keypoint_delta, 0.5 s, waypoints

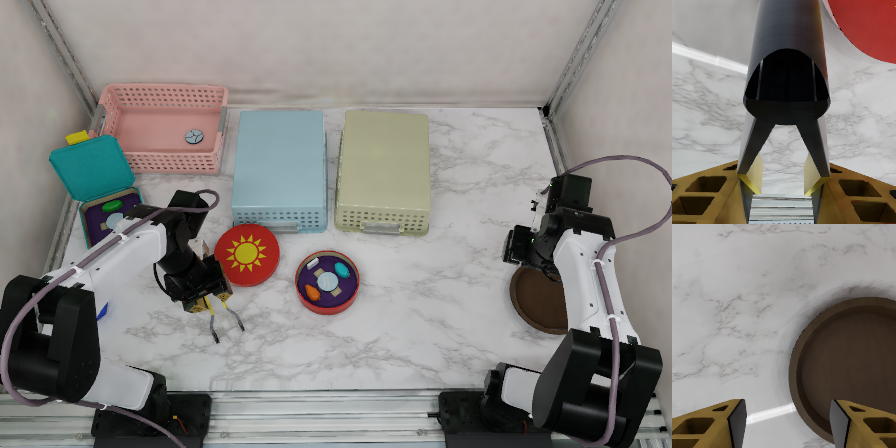R 370 842 430, 9 94 32, 97 0 -26, 46. L -216 898 362, 25 96 -11, 90 -18 40, 30. Camera 969, 1 86 51, 100 -1 0

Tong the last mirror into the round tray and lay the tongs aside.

R500500500505500499496500501 L482521492507495470505487453
